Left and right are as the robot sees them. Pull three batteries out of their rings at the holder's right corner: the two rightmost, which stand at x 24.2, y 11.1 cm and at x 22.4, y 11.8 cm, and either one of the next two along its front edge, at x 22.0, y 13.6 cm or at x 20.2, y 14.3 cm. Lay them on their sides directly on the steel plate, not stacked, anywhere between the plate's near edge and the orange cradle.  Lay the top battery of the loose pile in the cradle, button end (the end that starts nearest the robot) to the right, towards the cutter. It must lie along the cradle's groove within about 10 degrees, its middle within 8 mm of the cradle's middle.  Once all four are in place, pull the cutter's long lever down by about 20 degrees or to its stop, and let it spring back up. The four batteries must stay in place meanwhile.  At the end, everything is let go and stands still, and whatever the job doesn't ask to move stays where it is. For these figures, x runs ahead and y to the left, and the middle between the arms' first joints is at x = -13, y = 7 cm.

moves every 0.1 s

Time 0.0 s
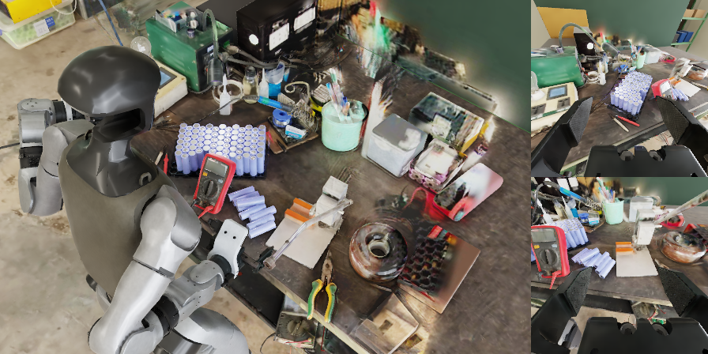C550 R495727402553533578582501443083e447692331 L418704474587524543545496411082e386713415

R501502505502501506460
R501504509504502511460
R502506519508505521463
R502508525510506527482
R503512535509506532493
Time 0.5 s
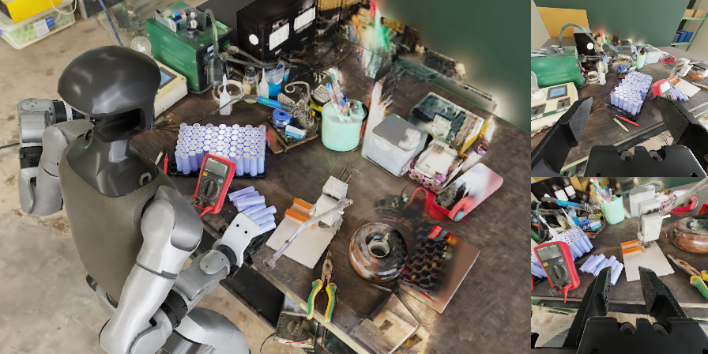C550 R496728408551536578578520440033e449698334 L418704474587524543545496411082e386713415

R503515540507504533500
R502520546499501532500
R500526548492498530500
R497531546482492526500e550532561
R496533541477489523500e552518564
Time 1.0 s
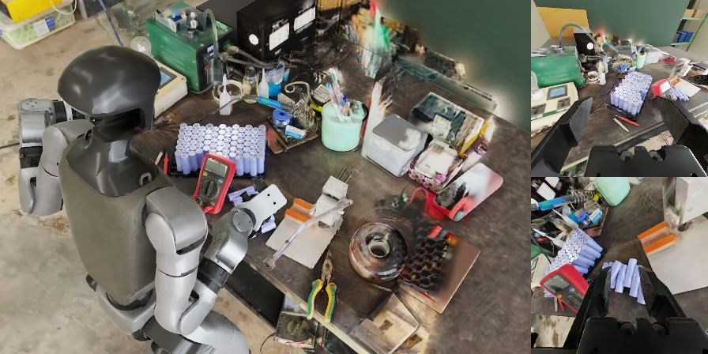C550 R500734429535554576561549437033e464717355 L418704474587524543545496411082e386713415

R495530533474485520500
R495526527475485519500
R495520521477485520500
R496515518478487520500
R496510513480491521500
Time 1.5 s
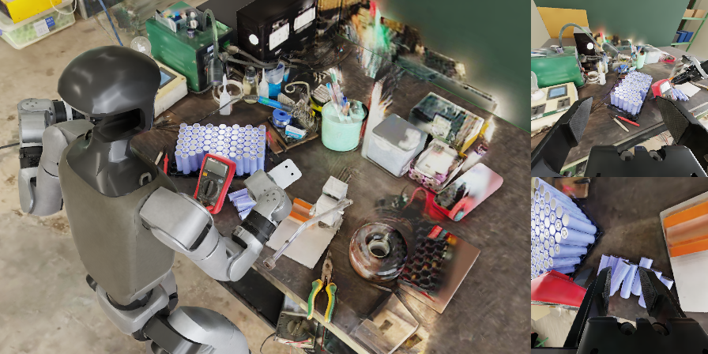C550 R499744443500585552562541433033e484714382 L418704474587524543545496411082e386713415

R496506510481495521500
R496502506481500521500
R496499505481503520500
R495497502480506518500
R494495499478508516500
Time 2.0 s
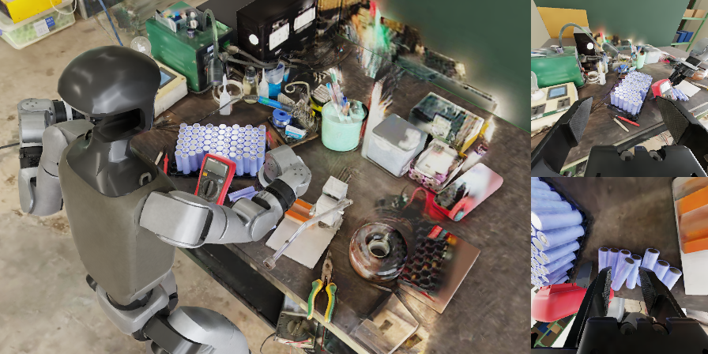C550 R498747444476594523550533420033e493703396 L418704474587524543545496411082e386713415

R494494498480508513500
R494493499483507510500
R497493500491504506500
R501494502497502502500
R503493504
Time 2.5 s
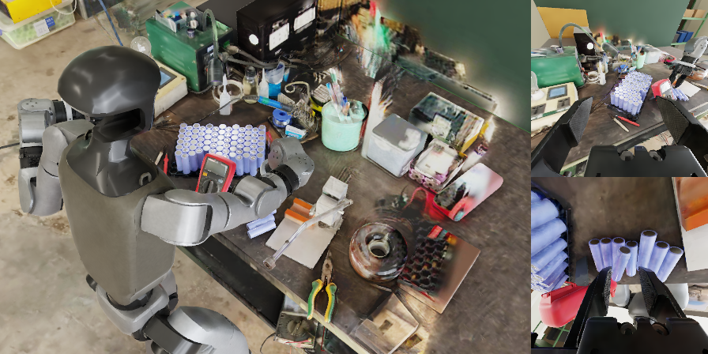C550 R495747442466594506540521411033e495695401 L418704474587524543545496411082e386713415

R503492506
R503491507
R502490509503500500500
R502492507
R501496504
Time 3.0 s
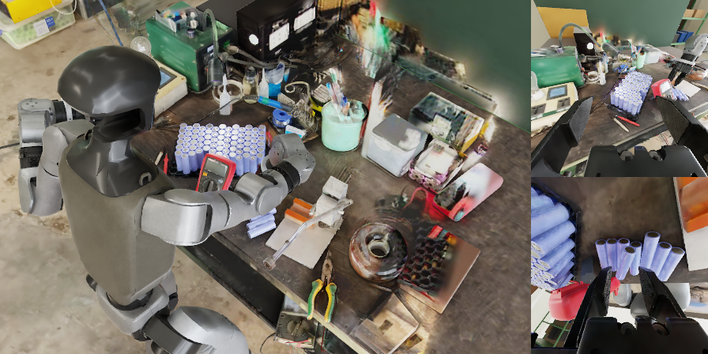C550 R496745443466594508540522411033e496694402 L418704474587524543545496411082e386713415

hold
hold
hold
hold
hold
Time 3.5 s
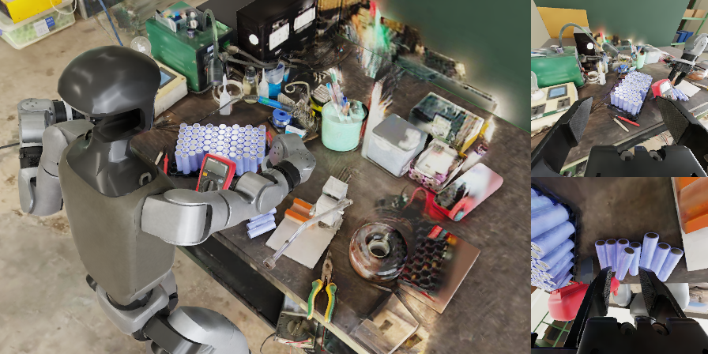C550 R496745443467594508540522411033e496694402 L418704474587524543545496411082e386713415

hold
hold
R500503500500502498493
R500506500500504496493
R500510502500507495500
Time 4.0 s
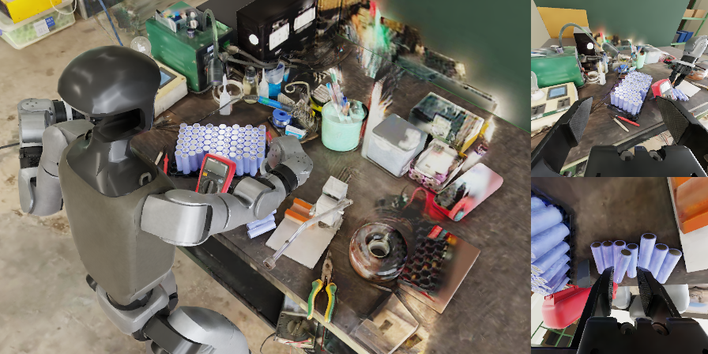C550 R496747443469595508539520410027e494697401 L418704474587524543545496411082e386713415

R500511504500509493500
R501511502499509493500
R500510502499508494500
R501505502500505496500e489507502
R500503501e491504503
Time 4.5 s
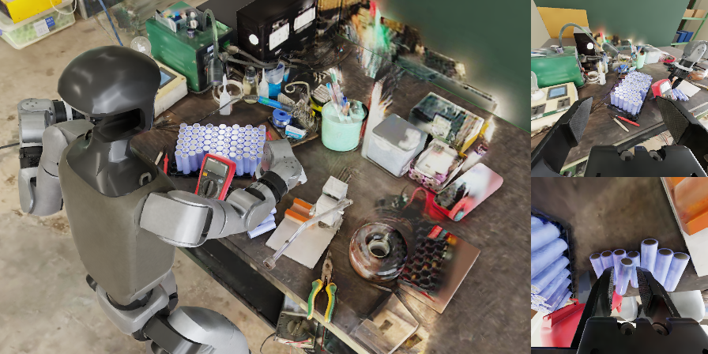C550 R496751444478597510531517407026e490702399 L418704474587524543545496411082e386713415

R500502499500501500474
R502502497499501500474
R499501499499500500482
R498501499500499500482
R499501500500500500482
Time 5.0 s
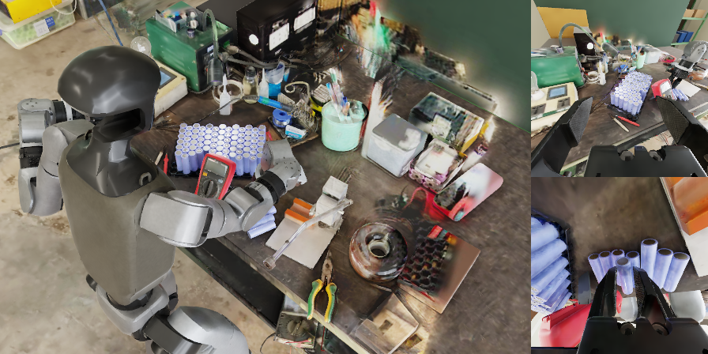C550 R496751444478597510531517406018e489702400 L418704474587524543545496411082e386713415

hold
hold
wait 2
R501495499500496503490
R502490499501492506490
R504485500504483505490
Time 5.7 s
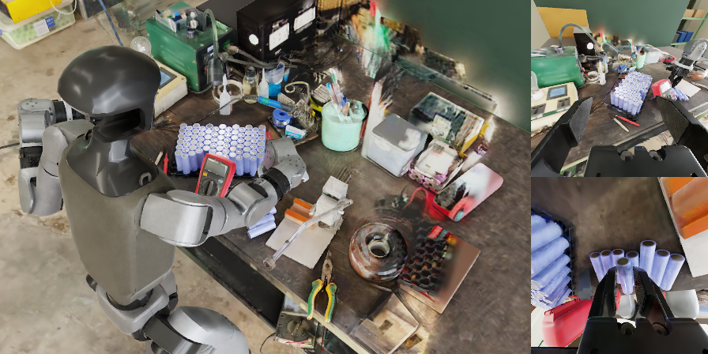C550 R497749444475596510536519408018e491699401 L418704474587524543545496411082e386713415

R505485500506477503490
R505490500508472496490
R505498497507471491490
R505501499507472489490
R511497501507474488490
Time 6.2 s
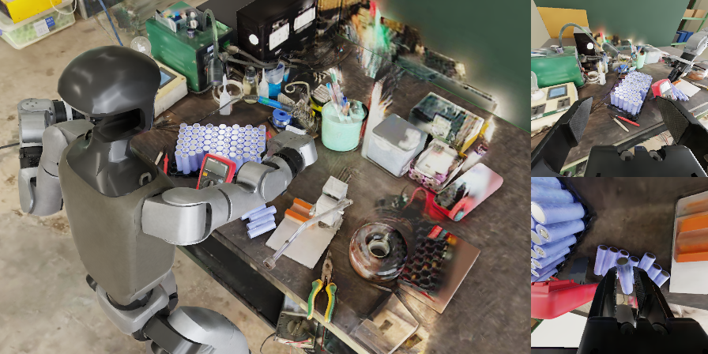C550 R499745446478597514569525432018e497687405 L418704474587524543545496411082e386713415

R512496501505477490490
R512497501504479491490
R513498500502479491490
R513499498500479491490
R514498498499475489490
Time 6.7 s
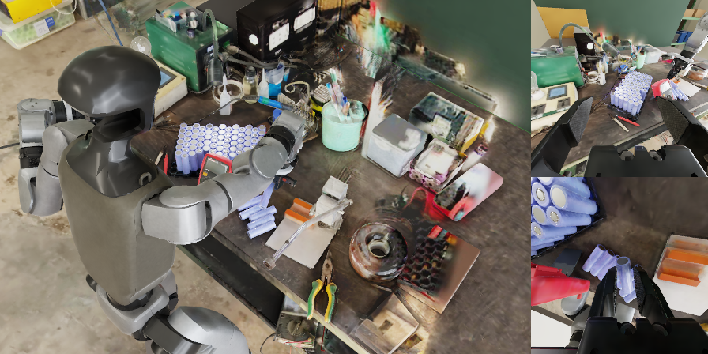C550 R502743447484598514590520461018e495682409 L418704474587524543545496411082e386713415

R513498498497473488490
R513497497496470487490
R512496498495468487490
R512497496493468488490
R512498496492467488490
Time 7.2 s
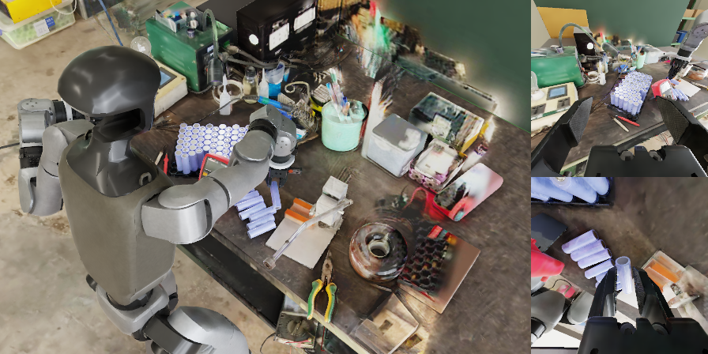C550 R504743447493600505600507500018e492681411 L418704474587524543545496411082e386713415

R512499495492467489490
R513499495492467490490
R514499494492468491490
R514500494493467492490
R514501494494467493490
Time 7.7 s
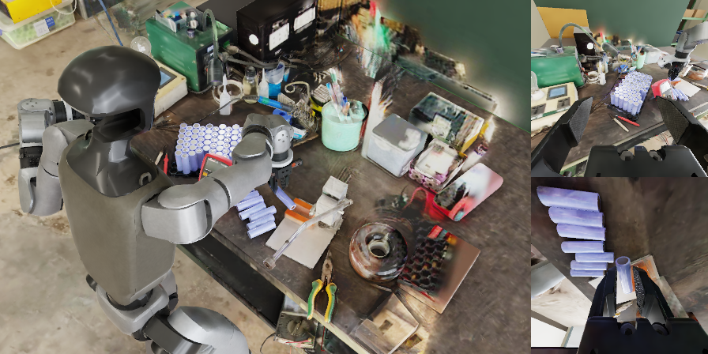C550 R507744443506599491585499553018e494681410 L418704474587524543545496411082e386713415

R512501494496466495490
R509501495498466498490
R508501495499465500490
R505501498501470501490
R504500500501476502490
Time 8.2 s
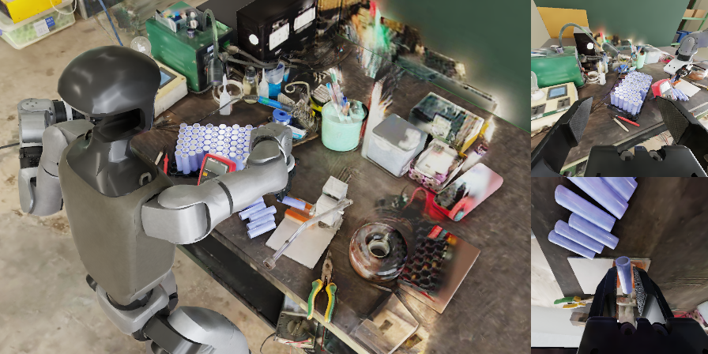C550 R510746439511599491549502587018e500679405 L418704474587524543545496411082e386713415

R503498502502487501490
R504497503502495500490
R505497504
R506496504502501499490
R506496504503502499490
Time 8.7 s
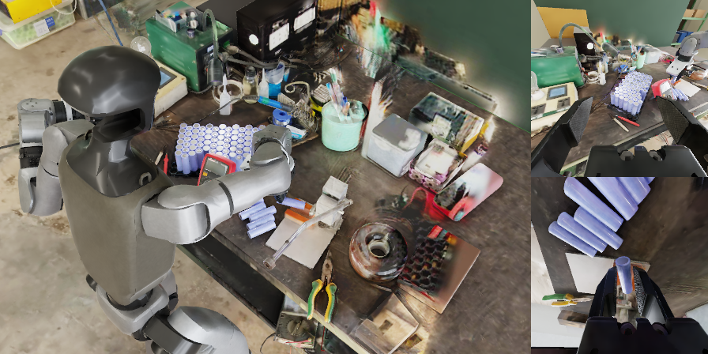C550 R509746439510599492541503591018e502679404 L418704474587524543545496411082e386713415

R506496504503502499490
R504497504502502499490
R503498503
R502498502
hold
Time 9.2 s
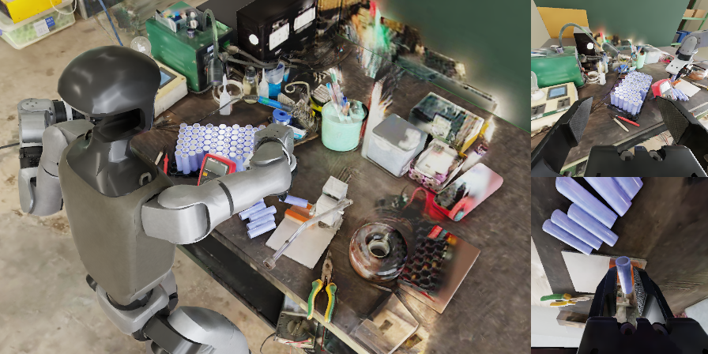C550 R511746440511599494542501591018e501679404 L418704474587524543545496411082e386713415

hold
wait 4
R502504500500506499490
R504508499499512498490
R508513497498520497490
R511516494497524497490
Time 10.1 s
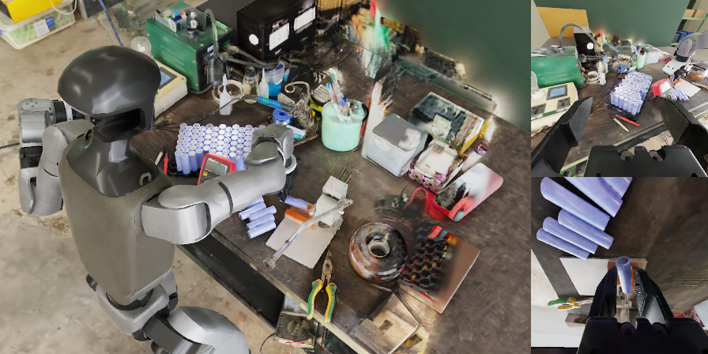C550 R511747441512599492551501586018e499681405 L418704474587524543545496411082e386713415

R515512492498518497490
R518506489499510498490
R515504490499504499490
R509505492
R504505496
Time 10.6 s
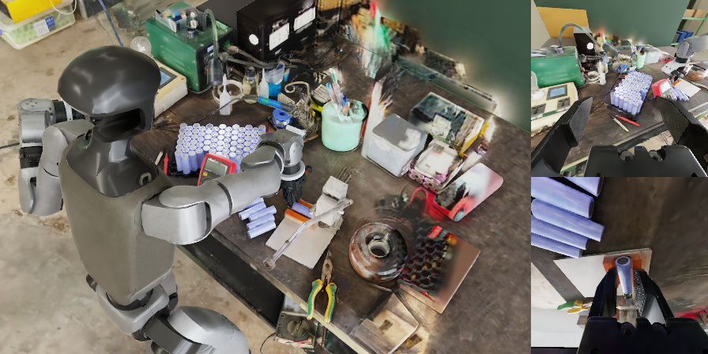C550 R516750438513599489564501577018e497684406 L418704474587524543545496411082e386713415

R503503496
R503503496499500499514
R502503496499500500509
R502503496499500499507
R502503496
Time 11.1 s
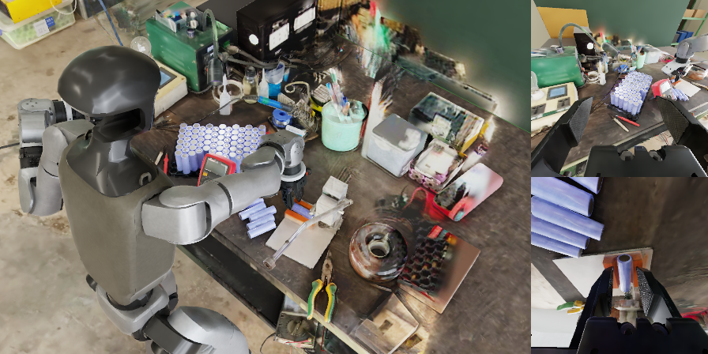C550 R516751438512599489564501577027e497684406 L418704474587524543545496411082e386713415

R502502497
R501501498
R500497498
R499493499
R495487503500500501493
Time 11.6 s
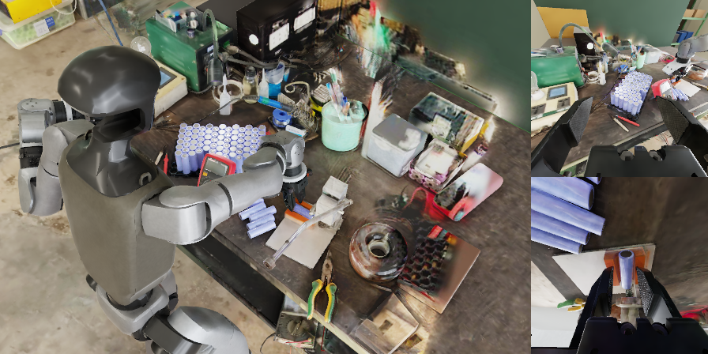C550 R517750437514598487564501577026e498683406 L418704474587524543545496411082e386713415

R491481508501500501493
R490481508
R489484507
R492490506
R495494504
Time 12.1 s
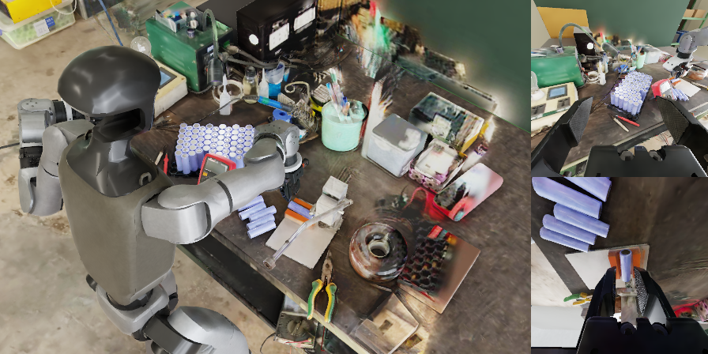C550 R514744439514598487564501577021e499680406 L418704474587524543545496411082e386713415

R497497503
R497497504
R498497504
R498497504
R499497504
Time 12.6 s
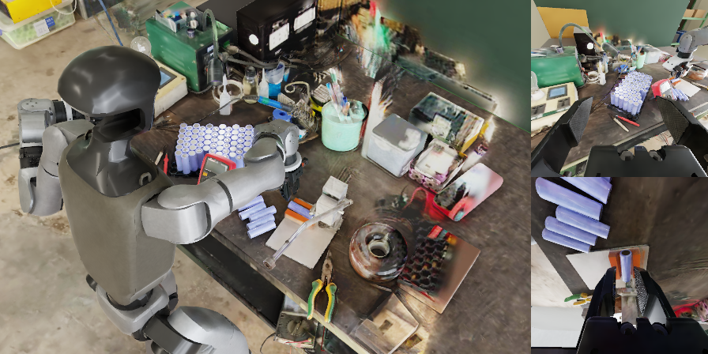C550 R514744439513598488564501577021e499679406 L418704474587524543545496411082e386713415

R499498502
hold
hold
hold
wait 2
R500501501501499500500e500500500
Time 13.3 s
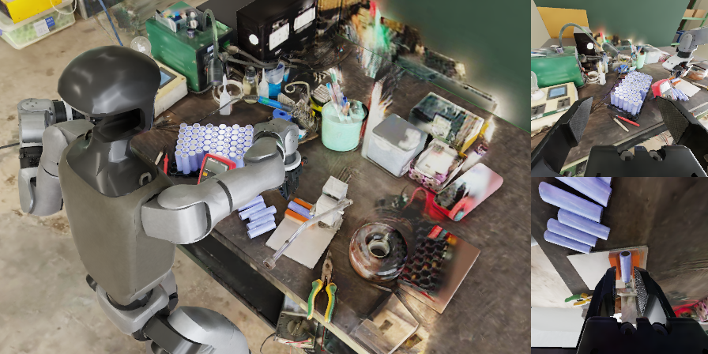C550 R513744439513598488564501577021e499679406 L418704474587524543545496411082e386713415

R496503502502498502500e501500499
R492507505504497505500e503500498
R486510507507495509500e504500496
R480513509511495512500e506500494
R473514511514496515500e508500492
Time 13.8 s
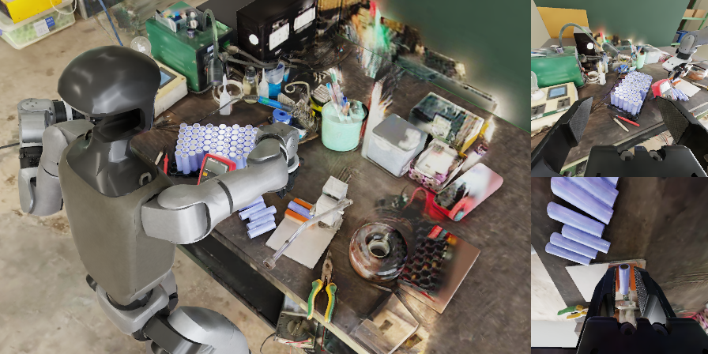C550 R509746442503600499561498579021e501678405 L418704474587524543545496411082e386713415

R466513514516497518500e507501491
R463510516518500520500e507501491
R462505518520504522500e508501490
R463499520522509522500e508500489
R466494521522513522500e508500488
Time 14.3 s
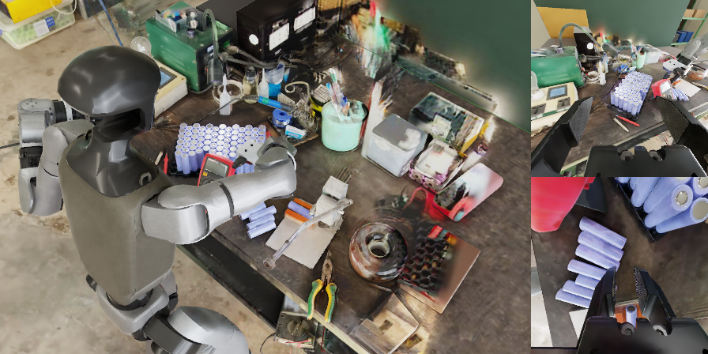C550 R496748450478593528566493575021e504678400 L418704474587524543545496411082e386713415

R473489522521517521500e508500488
R481486521520520520500e507501489
R489483520518523519500e507500489
R497484517516524517500e506500490
R502486514513524515500e505501491
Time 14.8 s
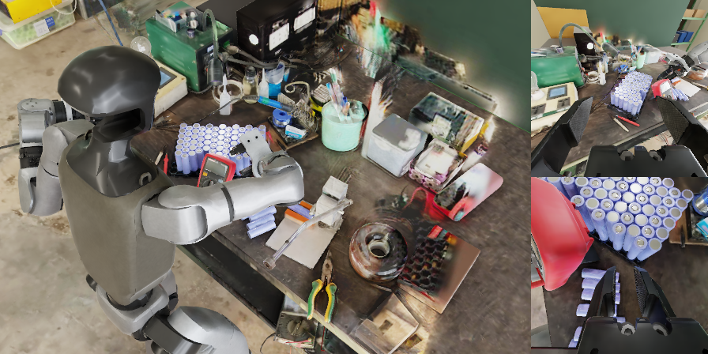C550 R492742458471574560587495549021e507677396 L418704474587524543545496411082e386713415

R506489510510521512500e504501492
R507492507507517509500e503501494
R504495504504511506500e502501496
R501498502502506504500e501501498
R499500501501503502500
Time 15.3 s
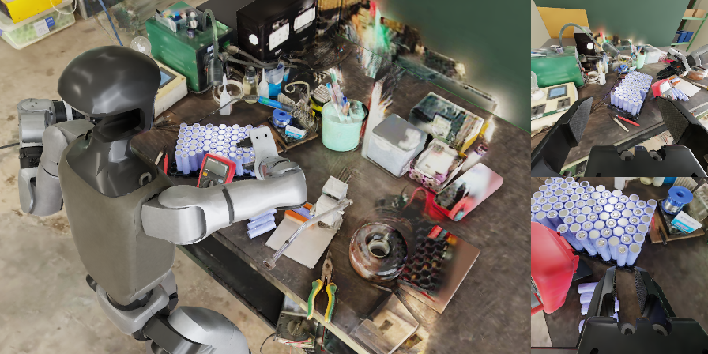C550 R494739461478567570595499531021e508677394 L418704474587524543545496411082e386713415

hold
R498500500
R497500500
R498500500
hold
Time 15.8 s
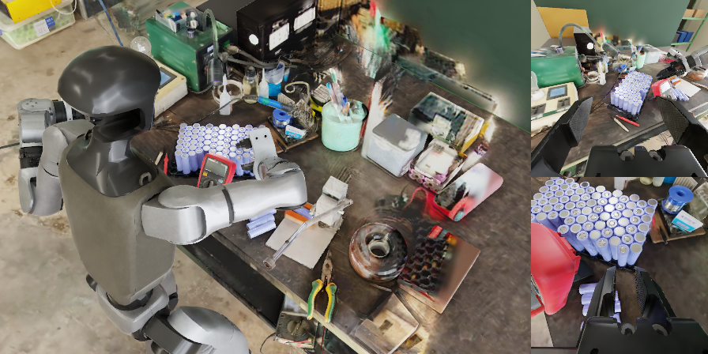C550 R494739461477567571595500530021e508678394 L418704474587524543545496411082e386713415

hold
hold
R498504503505501502500
R497509506509501503500
R497512509513501503500
R498509511515501502500
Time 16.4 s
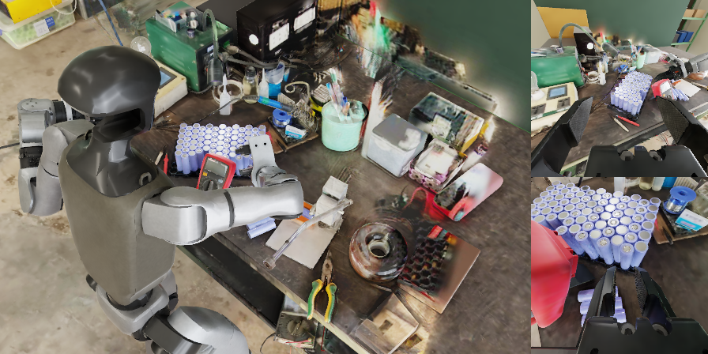C550 R492743462476559577596502528021e507684393 L418704474587524543545496411082e386713415

R499504508511501501500
R501499505506500500500
R501497503
hold
hold
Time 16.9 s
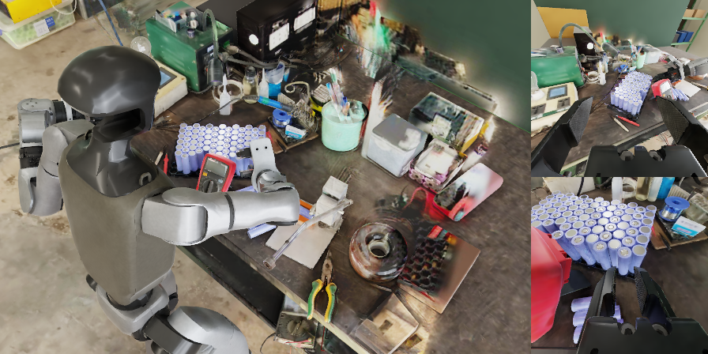C550 R492744464476553582596501527021e506688393 L418704474587524543545496411082e386713415

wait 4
R500500502
R499501504500499499500
R498501508
R498500510
R499499509
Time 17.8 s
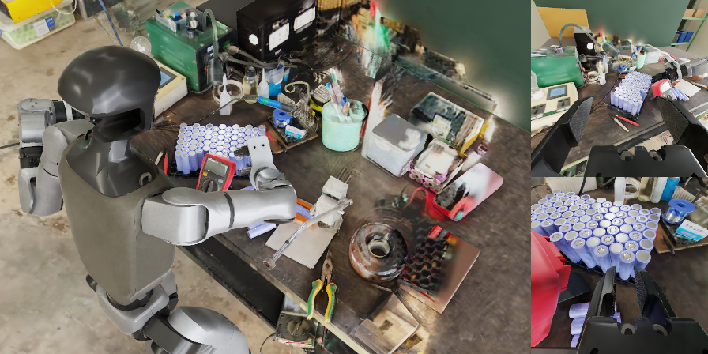C550 R491744466476553581596500529021e504689395 L418704474587524543545496411082e386713415

R498499507
R497499504
R497499503
R497498502500500501479
R497498502500500501479
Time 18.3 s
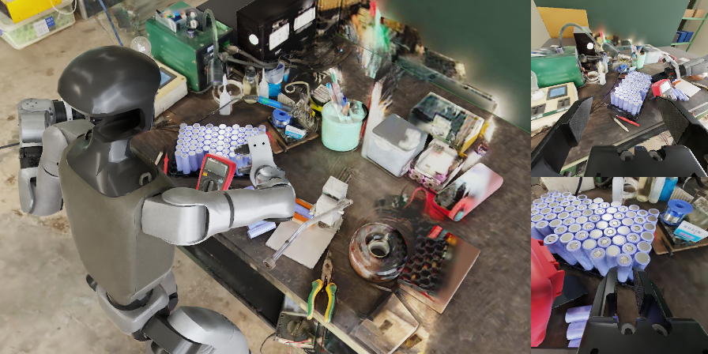C550 R492744467477553581596499528017e504689395 L418704474587524543545496411082e386713415

R497498502500500501484
R497498502500500501484
R497498502500500501484
R498498502
R498499501
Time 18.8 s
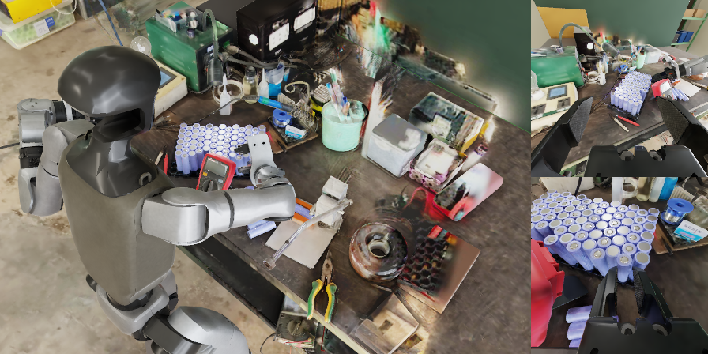C550 R492744467477554581596500528017e504688395 L418704474587524543545496411082e386713415

R498499501
R498499501
R498499501
R499499501
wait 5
R500495500
R500492499
R500481494
R501473490499498499490
R503476475493496495490
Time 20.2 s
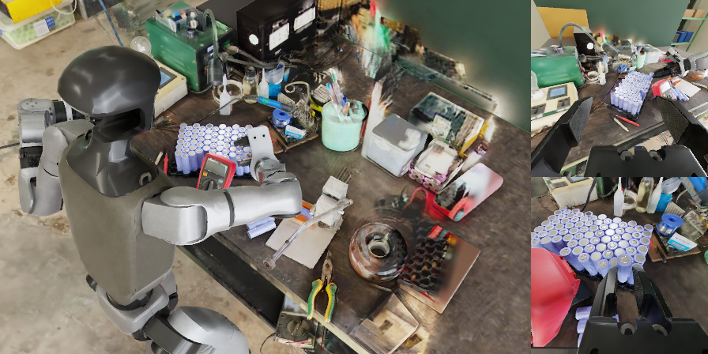C550 R492736466475552582596499529017e507682394 L418704474587524543545496411082e386713415

R507487461486494490490
R510502455477491484490
R511512457471488479490
R514517459468487476490
R521518458467488475490
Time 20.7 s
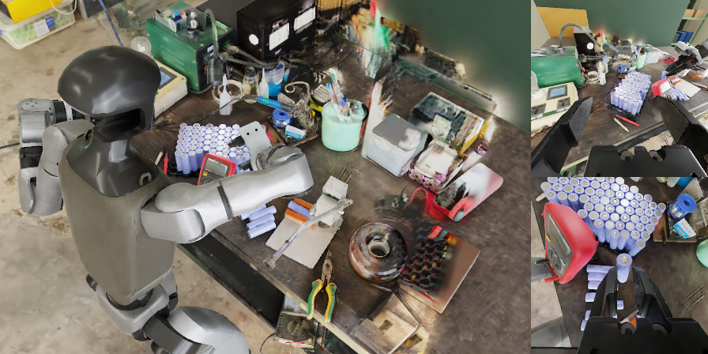C550 R494733453480579557587487548017e509665393 L418704474587524543545496411082e386713415

R522517458467489475490
R524516459467489474490
R527513459468490473490
R529511460469490473490
R532509461470490473490
